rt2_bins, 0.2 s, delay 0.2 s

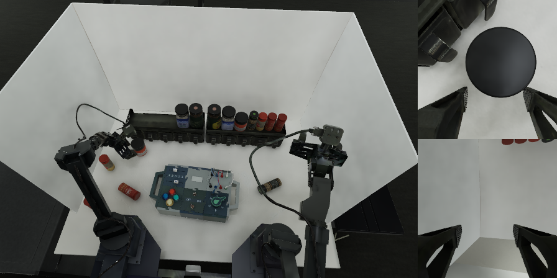R 273 -370 461, 92 -24 -31, 25 97 0, 66. L 415 372 61, 28 -32 -91, -76 -65 -1, 66. Camera -161 -48 1096, 54 3 -84, 5 -100 0

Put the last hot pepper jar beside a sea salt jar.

0 128 128 128 128 128 128 0 134 121 128 128 128 128 0
